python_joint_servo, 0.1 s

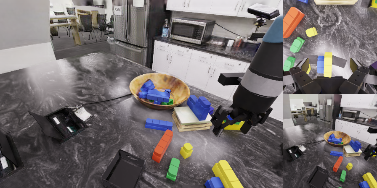R joints -168 -104 127 -113 -90 62, 321 206 195, 0 1 -100, -77 -64 -1, 85. Camera 416 580 509, 41 -71 -57, -85 -53 4
arm.servo_j([-2.930, -1.822, 2.214, -1.966, -1.569, 1.090])
arm.gripper.move(0.085)

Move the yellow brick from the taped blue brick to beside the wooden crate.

arm.servo_j([-2.731, -1.748, 2.290, -2.114, -1.570, 1.344])
